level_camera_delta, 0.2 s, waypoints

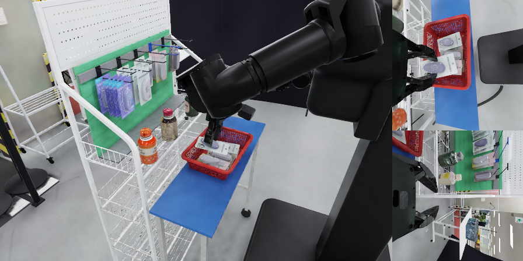R 179 530 1239, -86 30 41, 42 0 91, 56. L 63 606 855, -13 99 6, -50 -1 -87, 38. Camera 618, 0 54 84, 100 0 0

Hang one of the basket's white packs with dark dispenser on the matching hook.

R500500500500500500499 L479461495522502497484
